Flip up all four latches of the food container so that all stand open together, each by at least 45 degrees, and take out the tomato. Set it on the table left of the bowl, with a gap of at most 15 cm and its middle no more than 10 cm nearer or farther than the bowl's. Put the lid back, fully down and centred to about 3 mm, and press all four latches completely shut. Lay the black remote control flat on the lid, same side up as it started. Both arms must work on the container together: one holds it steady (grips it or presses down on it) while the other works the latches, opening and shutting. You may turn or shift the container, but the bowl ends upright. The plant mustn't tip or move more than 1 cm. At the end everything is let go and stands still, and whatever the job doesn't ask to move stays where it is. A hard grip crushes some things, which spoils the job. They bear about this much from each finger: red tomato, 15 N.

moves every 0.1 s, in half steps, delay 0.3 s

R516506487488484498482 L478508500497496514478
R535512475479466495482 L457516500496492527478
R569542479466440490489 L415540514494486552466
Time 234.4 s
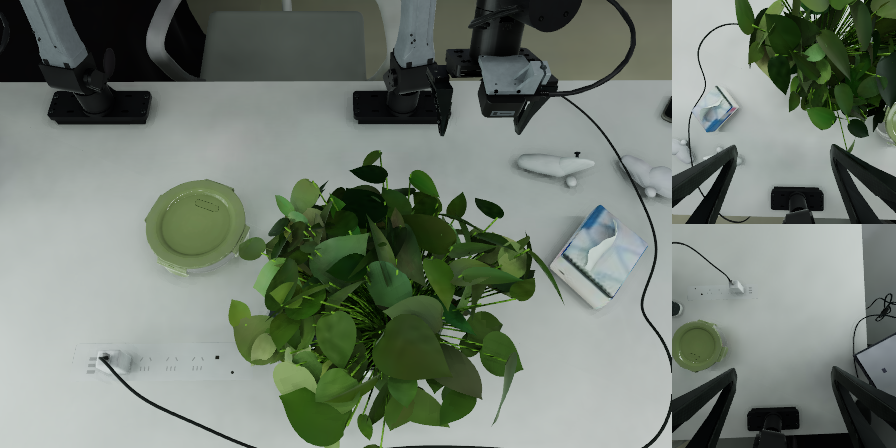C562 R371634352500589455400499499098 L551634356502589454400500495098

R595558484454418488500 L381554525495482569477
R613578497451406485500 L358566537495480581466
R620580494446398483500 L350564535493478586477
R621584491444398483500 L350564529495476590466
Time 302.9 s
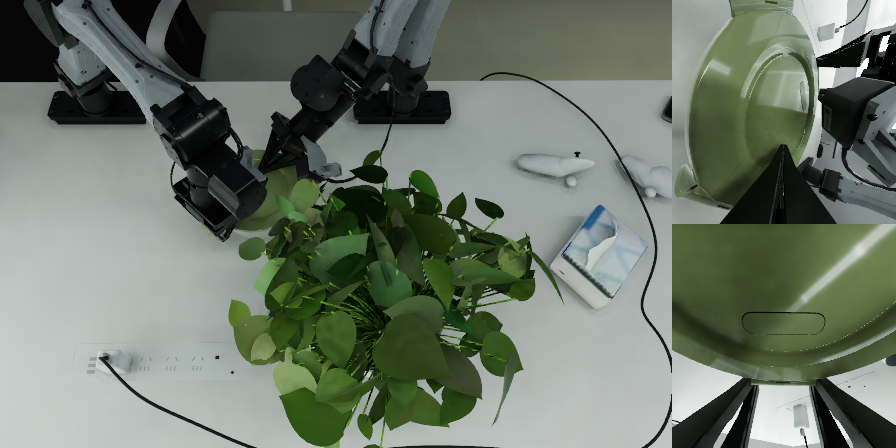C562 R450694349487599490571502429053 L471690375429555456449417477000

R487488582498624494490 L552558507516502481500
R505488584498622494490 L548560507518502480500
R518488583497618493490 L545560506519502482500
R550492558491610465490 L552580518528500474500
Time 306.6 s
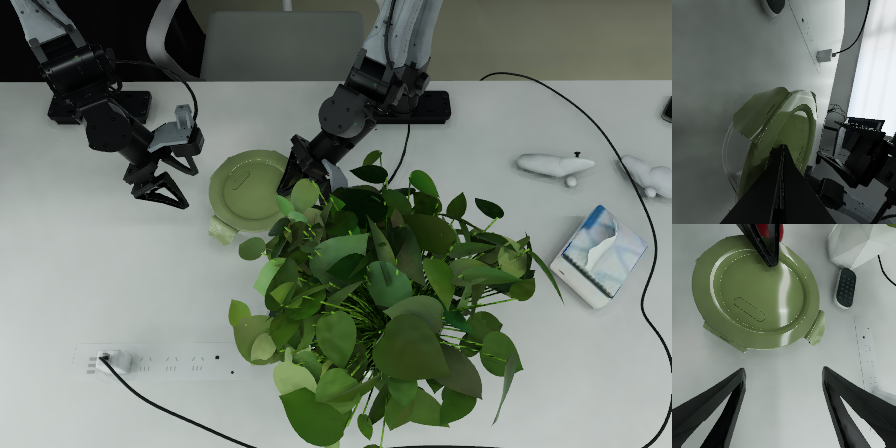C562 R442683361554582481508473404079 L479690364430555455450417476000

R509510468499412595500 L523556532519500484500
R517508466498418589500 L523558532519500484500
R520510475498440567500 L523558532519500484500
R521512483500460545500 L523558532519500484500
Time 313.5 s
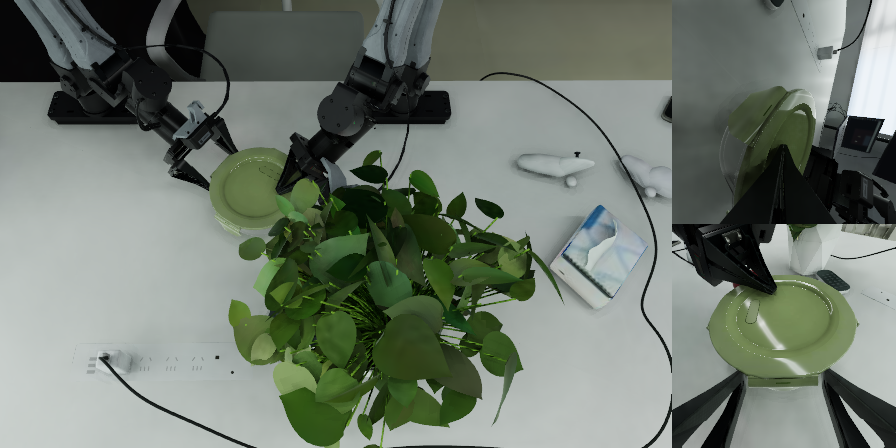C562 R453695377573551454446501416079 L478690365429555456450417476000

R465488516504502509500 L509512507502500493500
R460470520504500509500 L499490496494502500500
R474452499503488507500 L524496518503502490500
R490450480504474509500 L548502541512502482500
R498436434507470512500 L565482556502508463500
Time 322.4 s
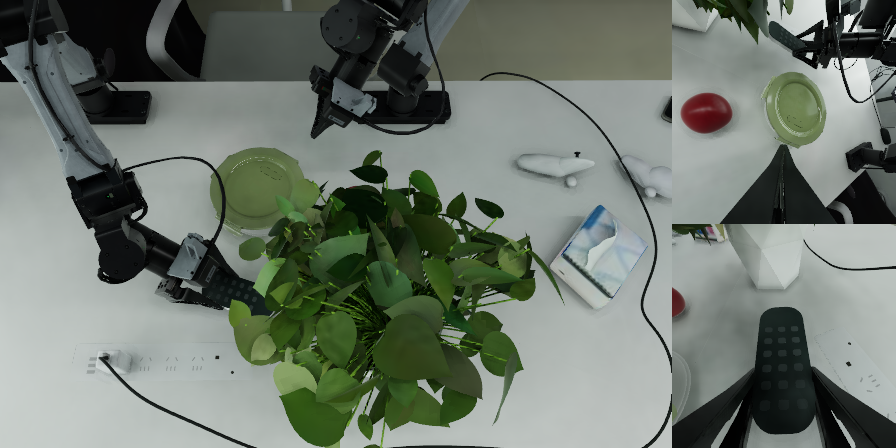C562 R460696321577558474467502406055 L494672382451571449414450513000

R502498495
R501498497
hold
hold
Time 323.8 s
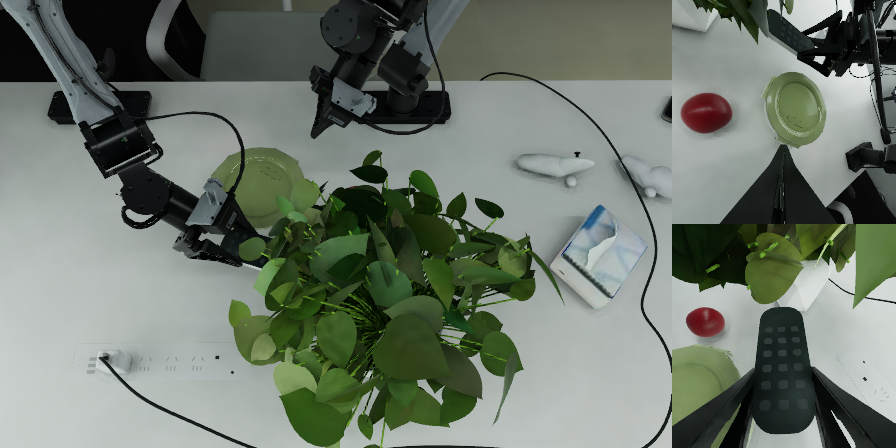C562 R470681338578556472468498405055 L494672382451571449414450513000

R425548609502506499490
R441570562502506499490
R469572525500506500490
R496552500500506500490
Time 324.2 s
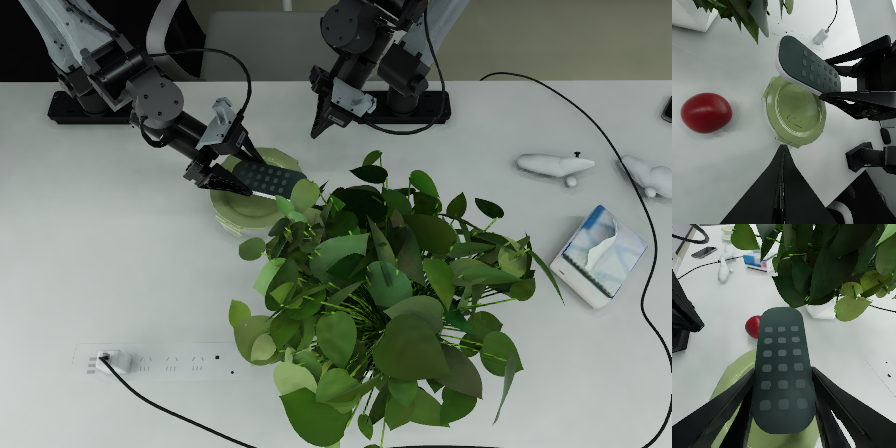C562 R469673363580554474470498405055 L494672382451571449414450513000

R500548496
R499544498501504504490
R496542501505504507490
R496534501505504507490
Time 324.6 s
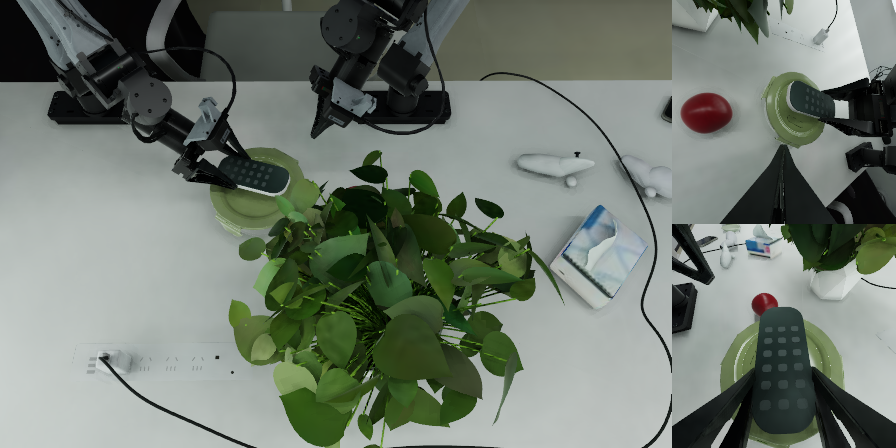C562 R463682369579555473469499405055 L494672382451571449414450513000

R496528501504504505490
R496526501504504505526
R494526502504504505526
R488536509508504510519
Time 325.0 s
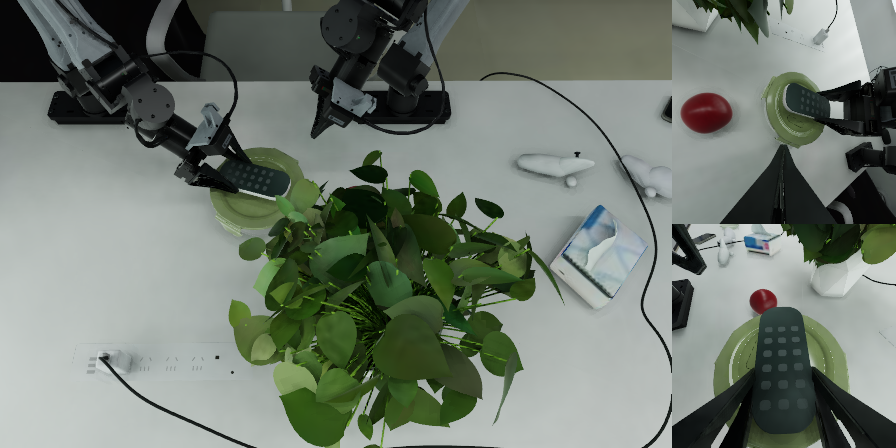C562 R463684369579555473469499405055 L494672382451571449414450513000

R482546514515504516500
R461518526516502519500
R442486538519500521500
R430440536514500514500
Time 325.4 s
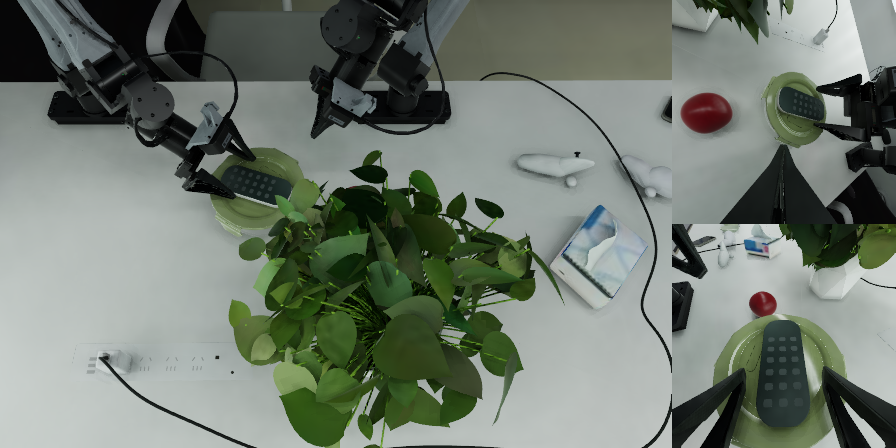C562 R463684369579554473468498405079 L494672382451571449414450513000

R430408530507498506500
R448422516501500502500
R463450510501500502500
R478490511505498507500
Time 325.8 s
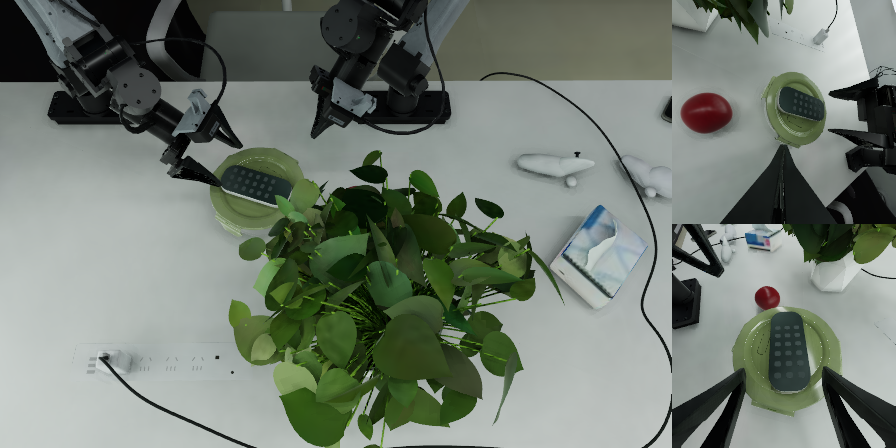C562 R457677372577557474467501405079 L494672382451571449414450513000

R485508506507498508500
R491508506505498507500
R495502504
hold
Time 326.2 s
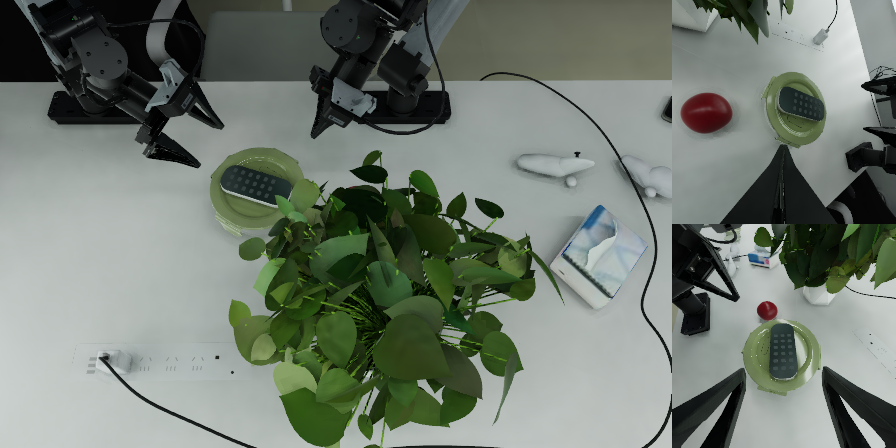C562 R452667373579555472467499406079 L494672382451571449414450513000

hold
hold
hold
hold
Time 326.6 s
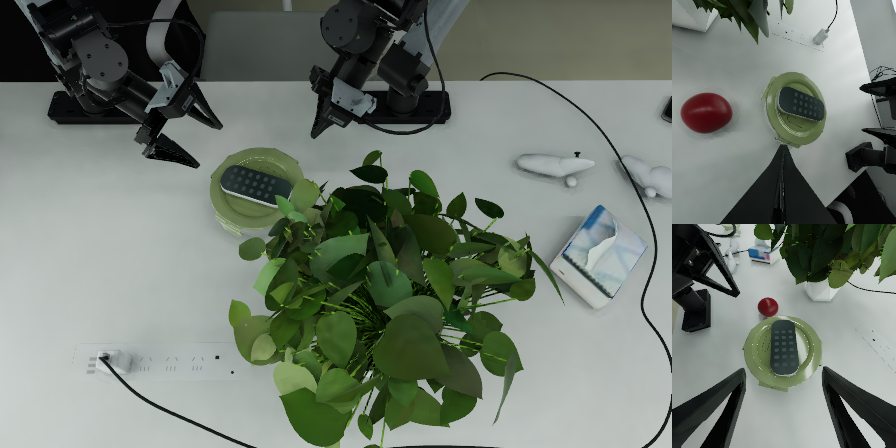C562 R451668373578556473467499406079 L494672382451571449414450513000

hold
hold
hold
hold
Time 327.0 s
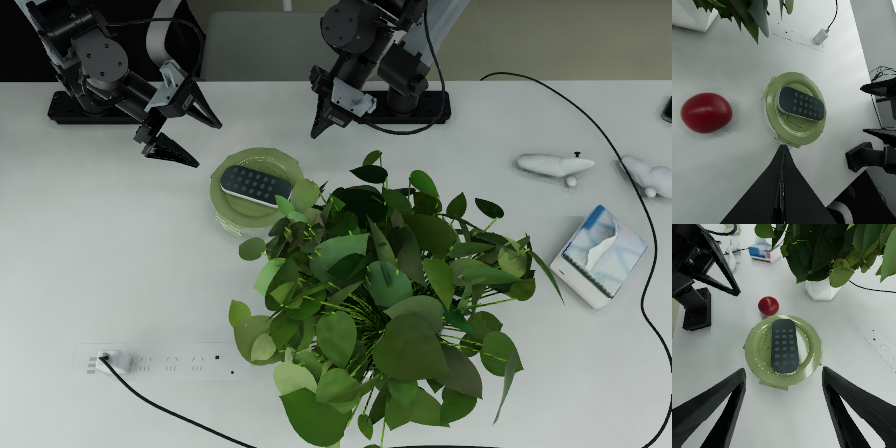C562 R451668374577557473468500405079 L494672382451571449414450513000

L500500500500500500540
L500500500500500500540
L500500500500500500540
L500500500500500500540
L500500500500500500533
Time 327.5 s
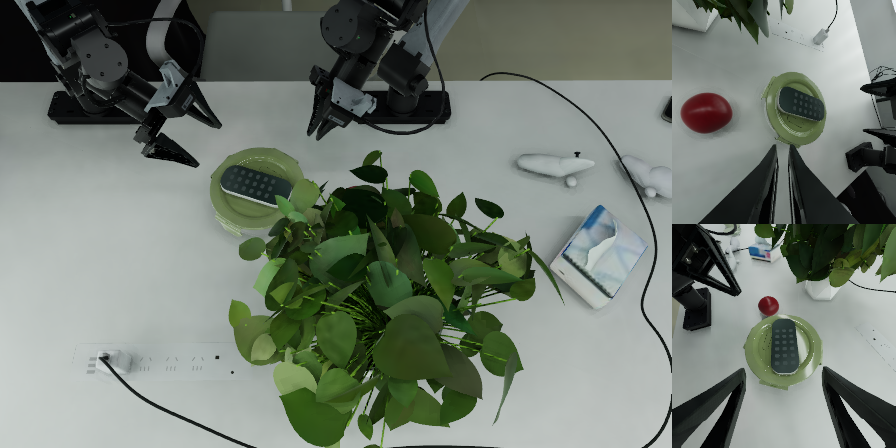C562 R451668374577557473468500405079 L494672382451571449414450513027

L500500500500500500514
hold
hold
hold
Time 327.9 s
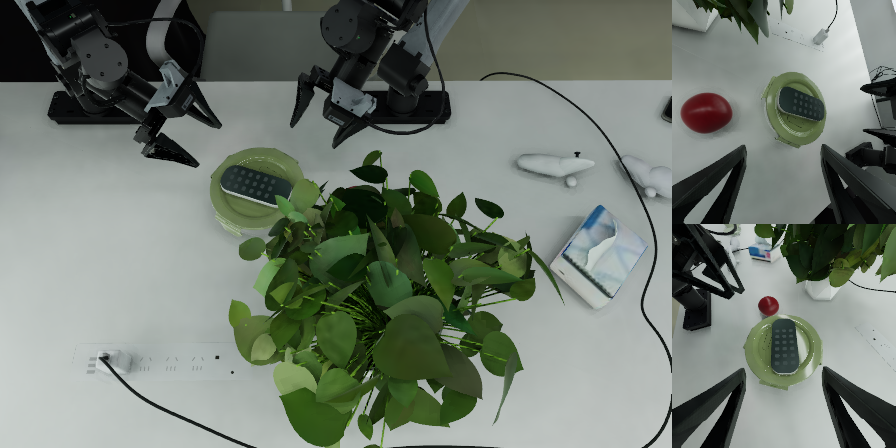C562 R451668374577557473468500405079 L494672382451571449414450513079

hold
hold
hold
hold
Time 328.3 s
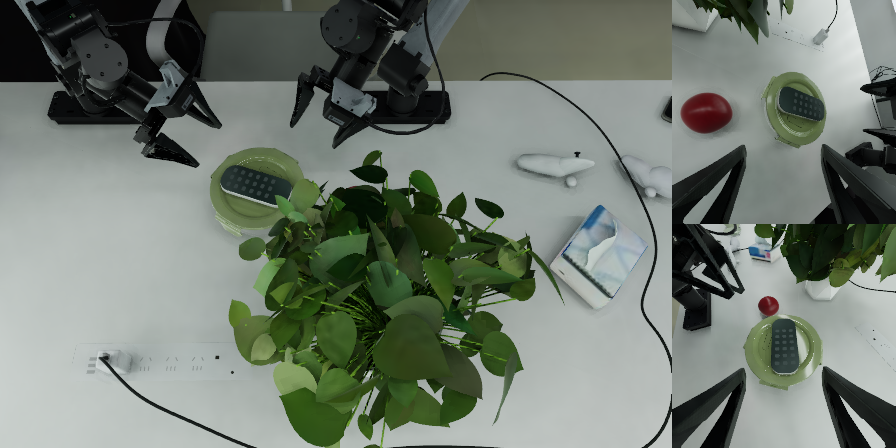C562 R451668374577557473468500405079 L494672382451571449414450513079

hold
hold
hold
hold
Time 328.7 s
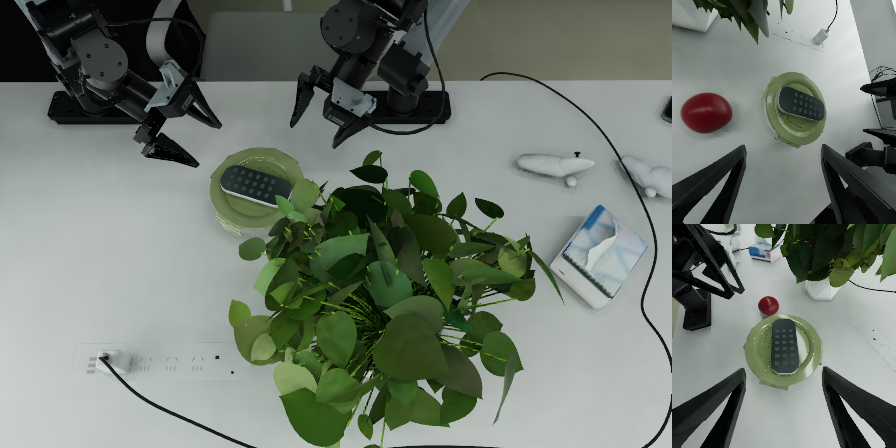C562 R451668374577557473468500405079 L494672382451571449414450513079

hold
hold
hold
hold
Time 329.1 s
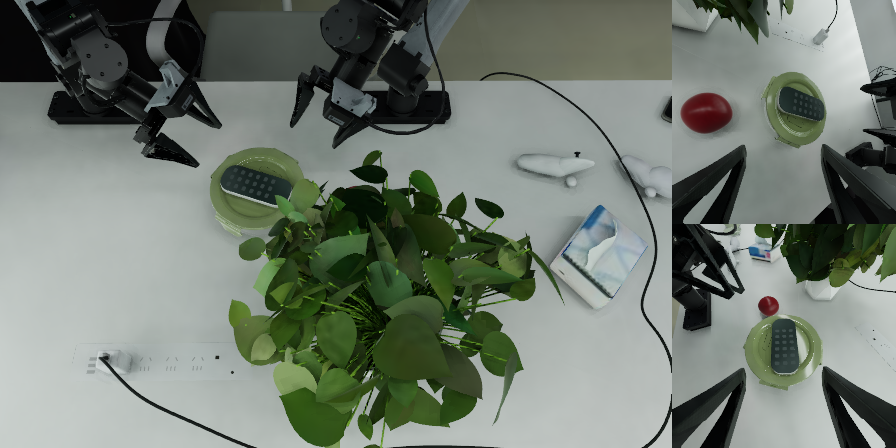C562 R451668374577557473468500405079 L494672382451571449414450513079

done
